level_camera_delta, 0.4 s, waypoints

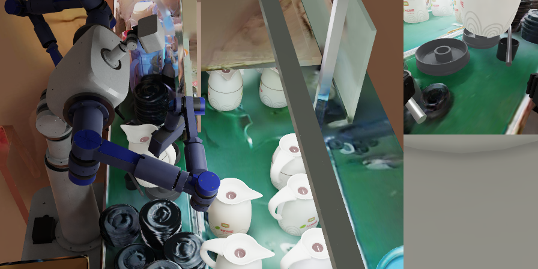R -146 1534 1427, -23 96 16, 59 1 81, 45. L -363 1648 1693, 69 31 -66, -69 0 -72, 81. Camera 1774, 0 71 70, 100 0 0

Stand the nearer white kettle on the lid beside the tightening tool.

R508506500499500497455 L500500500500500500501
